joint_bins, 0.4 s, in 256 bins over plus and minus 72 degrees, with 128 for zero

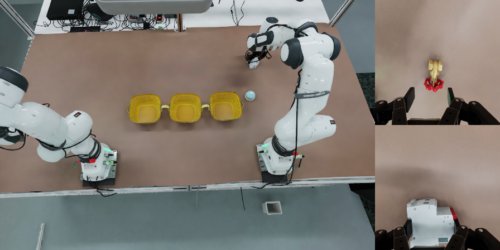R joints 3 39 -2 -104 3 143 -11, 647 -503 19, 0 1 -100, 21 -98 -1, 67. L joints 52 -11 17 -162 -22 134 -34, 155 776 102, 21 -35 -91, 86 51 0, 60. Camera -303 -4 1197, 37 -1 -93, -3 -100 -1

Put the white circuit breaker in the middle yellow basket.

129 128 127 129 127 127 129 76 128 128 128 128 128 128 128 173
